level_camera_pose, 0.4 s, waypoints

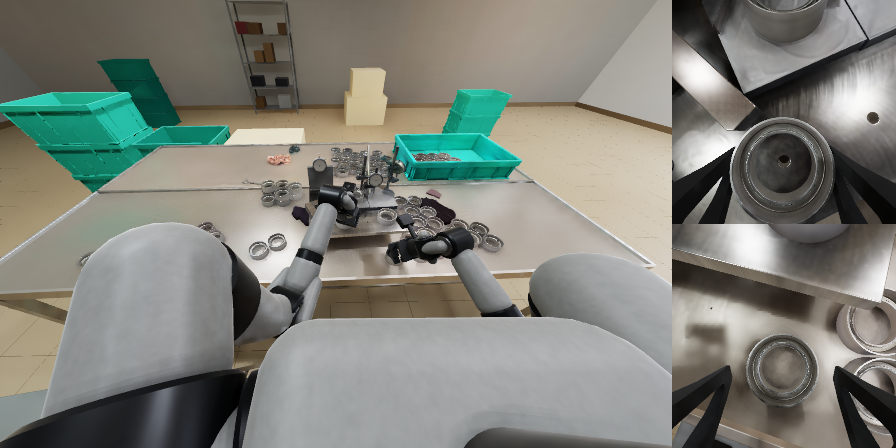R 227 543 405, -21 83 53, 94 1 35, 85. L 36 496 518, 18 82 54, 94 1 -33, 70. Base. Camera 604, 0 71 70, 100 0 0
R557636351479583553594501535085 L509624379518582554594501467070 B500500500

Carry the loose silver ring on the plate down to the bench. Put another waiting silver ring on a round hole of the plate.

R552614377483581556596502528090 L509617378519582554594501467083
